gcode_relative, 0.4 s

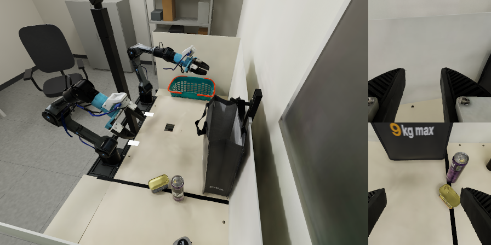R 204 -286 323, 76 -1 -65, 0 -100 1, 92. L 444 174 372, 96 -20 -22, -20 -98 -1, 40. Camera 500 -743 839, -14 70 -70, 98 20 0

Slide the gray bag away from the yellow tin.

T2 G91 G1 X26.8 Y-37.1 Z3.4 A-1.4 B-5.0 C-5.5 S39.5
